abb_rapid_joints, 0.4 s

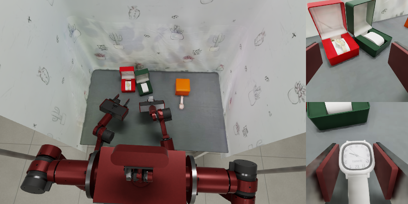R joints 113 -120 -102 -80 -28 70 7, 496 -4 67, 63 10 -77, 16 -99 0, 33. L joints -68 -107 130 -131 26 53 5, 470 176 150, 86 -35 -38, -38 -92 -1, 70. Camera -16 -35 1300, 38 1 -92, 5 -100 1
T_ROB_R: MoveAbsJ [113.3,-119.8,-101.9,-80.0,-27.8,70.4,7.1], vmax, fine, tool0;
T_ROB_R: g_MoveTo 32.9;
T_ROB_L: MoveAbsJ [-68.0,-107.3,130.1,-131.3,26.3,52.5,5.3], vmax, fine, tool0;
T_ROB_L: g_MoveTo 70.3;

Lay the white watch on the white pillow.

T_ROB_R: MoveAbsJ [130.2,-115.0,-96.1,-63.2,-5.5,68.1,-14.6], vmax, fine, tool0;
T_ROB_R: g_MoveTo 26.6;
T_ROB_L: g_MoveTo 69.4;
